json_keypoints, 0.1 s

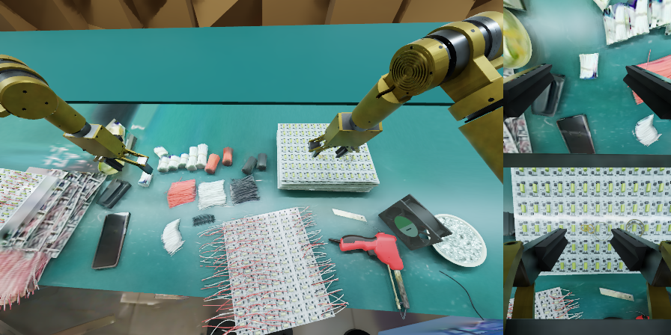R 671 -242 119, 33 0 -94, 1 -100 0, 60. L 619 369 71, 11 -1 -99, -8 -100 0, 91. Camera 296 -59 626, 53 7 -84, 6 -100 -4
{"right": {"points": [631.1, -242.6, 232.3, 670.6, -202.3, 119.1, 671.5, -282.5, 119.2]}, "left": {"points": [606.6, 370.0, 190.4, 614.8, 313.8, 71.1, 624.1, 424.4, 71.2]}}

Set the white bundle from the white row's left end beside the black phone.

{"right": {"points": [631.1, -242.7, 232.0, 670.7, -201.6, 118.8, 671.5, -283.4, 118.9]}, "left": {"points": [607.9, 369.7, 179.5, 616.6, 313.5, 60.2, 625.5, 424.1, 60.3]}}
